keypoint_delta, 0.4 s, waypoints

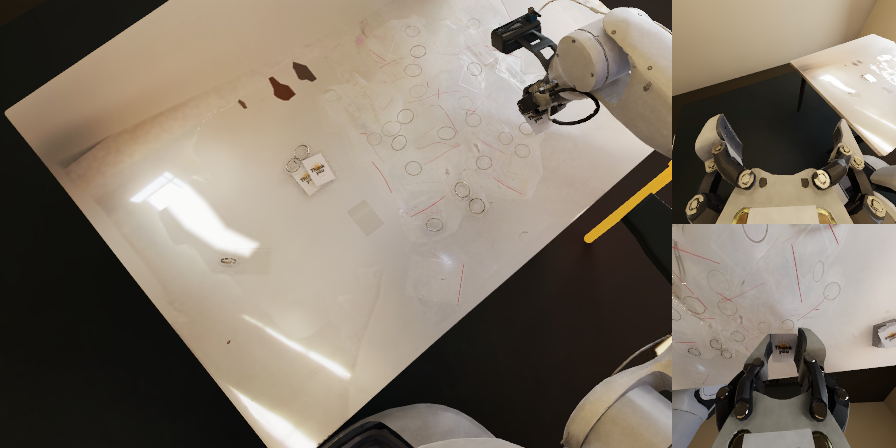R 314 986 511, -11 98 19, 88 0 48, 30. L -450 743 -122, -23 26 94, 97 0 23, 126. Camera 1061, 0 95 30, 100 0 0

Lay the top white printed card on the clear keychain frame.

R360496430501500484474501497
